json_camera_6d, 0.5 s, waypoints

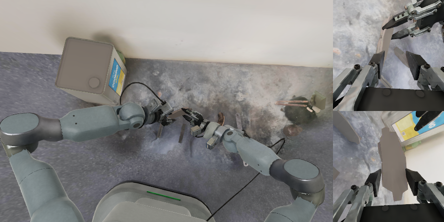R 88 8 1147, -73 -45 51, -11 -66 -75, 46. L 31 30 1078, 54 4 84, 52 77 -37, 39. Camera 1268, 0 -14 -99
{"right": {"position": [0.088, 0.008, 1.147], "rotation": [-0.670, 0.605, -0.431, -0.110, -0.655, -0.747], "gripper": 0.046}, "left": {"position": [0.031, 0.030, 1.078], "rotation": [0.662, -0.636, -0.397, 0.515, 0.771, -0.375], "gripper": 0.039}}

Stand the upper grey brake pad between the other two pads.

{"right": {"position": [0.092, 0.021, 1.132], "rotation": [-0.520, 0.821, -0.236, -0.200, -0.386, -0.900], "gripper": 0.001}, "left": {"position": [0.031, 0.030, 1.078], "rotation": [0.662, -0.636, -0.398, 0.515, 0.771, -0.375], "gripper": 0.038}}
